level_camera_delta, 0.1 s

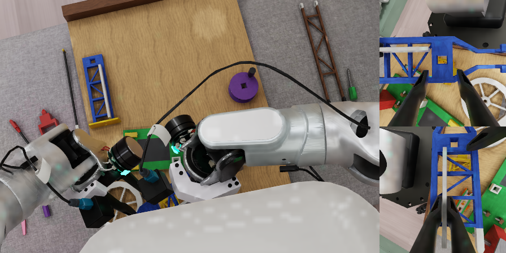R 9 623 21, -13 91 -38, -45 29 84, 5. L -77 656 5, 63 63 -46, -76 37 -54, 33. Camera 781, 0 98 20, 100 0 0

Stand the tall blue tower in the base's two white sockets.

R500500500500500500495 L502501498500500500501
